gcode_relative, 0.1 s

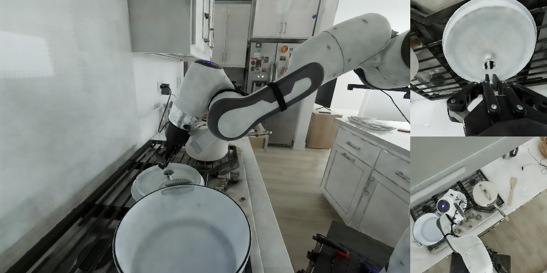R 646 286 127, 39 15 -91, -32 95 2, 12. Camera 196 586 426, 63 -69 -35, -73 -68 3

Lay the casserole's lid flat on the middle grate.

G91 G1 X-2.7 Y1.7 Z-1.8 A-0.1 B0.0 C0.3 S0.0
